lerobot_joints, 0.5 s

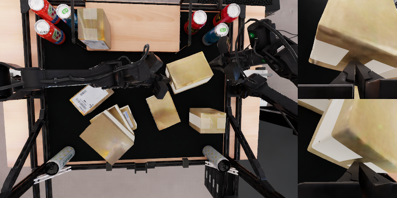R joints -55 49 35 -52 -39 -90, 85 -266 149, -11 70 -70, 75 53 40, 0. L joints 6 116 74 15 8 -47, 33 -109 141, -5 -89 -46, -64 -32 70, 0. Camera 6 6 751, -8 -7 -99, 0 -100 7
{"right_j1.pos": -54.9, "right_j2.pos": 49.0, "right_j3.pos": 34.9, "right_j4.pos": -52.3, "right_j5.pos": -39.4, "right_j6.pos": -90.0, "right_grip.pos": 0, "left_j1.pos": 6.0, "left_j2.pos": 116.4, "left_j3.pos": 73.6, "left_j4.pos": 14.7, "left_j5.pos": 8.3, "left_j6.pos": -47.3, "left_grip.pos": 0}

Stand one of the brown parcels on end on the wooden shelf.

{"right_j1.pos": -37.5, "right_j2.pos": 48.3, "right_j3.pos": 34.1, "right_j4.pos": -40.7, "right_j5.pos": -31.9, "right_j6.pos": -31.9, "right_grip.pos": 0, "left_j1.pos": 6.5, "left_j2.pos": 108.3, "left_j3.pos": 59.5, "left_j4.pos": 24.7, "left_j5.pos": 4.8, "left_j6.pos": -80.0, "left_grip.pos": 0}
